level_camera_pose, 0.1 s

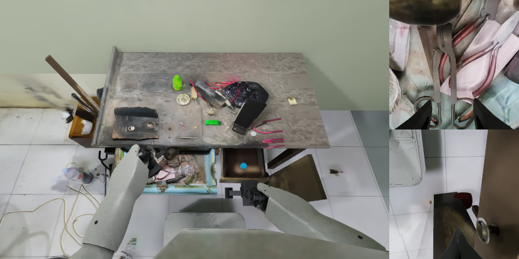R 229 920 105, 0 98 17, 1 -17 98, 0. L -198 919 204, 6 100 -7, 64 -9 -76, 44. Base. Head 0 66. Camera 879, 0 91 41, 100 0 0
R557730276500598517501483598000 L450730301506600493564491424044 B500500500 E500500

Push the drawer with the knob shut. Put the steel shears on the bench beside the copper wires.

R558730278500598518502482598000 L447729303504600495565494424044
